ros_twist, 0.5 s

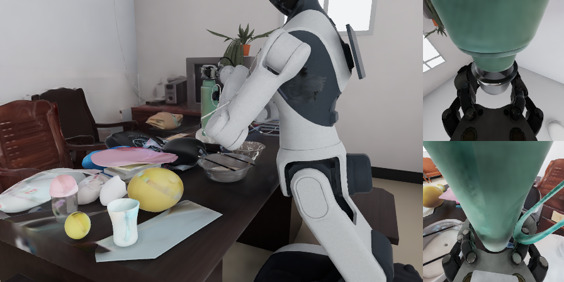R 427 -70 205, 74 67 -6, 67 -74 -1, 89. L 426 -75 429, 82 -57 8, 57 82 0, 71. Camera -256 1226 493, 44 -86 -26, -89 -46 0

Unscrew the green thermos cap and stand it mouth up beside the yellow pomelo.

right_twist: {linear: {x: 0.000, y: 0.000, z: -0.001}, angular: {x: 0.00, y: 0.00, z: 0.00}}
right_gripper: {position: 0.048}
left_twist: {linear: {x: -0.001, y: 0.000, z: 0.006}, angular: {x: 0.00, y: 0.00, z: 0.00}}
left_gripper: {position: 0.031}
